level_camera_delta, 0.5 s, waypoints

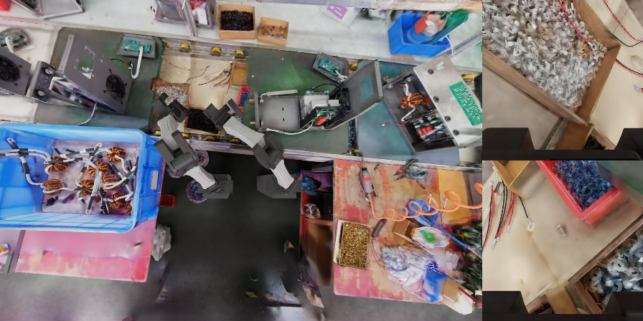R -92 869 365, 7 76 65, 65 45 -61, 29. L -278 870 381, 10 74 66, 74 -50 45, 30. Camera 898, 4 99 12, 100 -4 0

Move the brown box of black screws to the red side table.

R510524491494500495471 L503522485492497499470
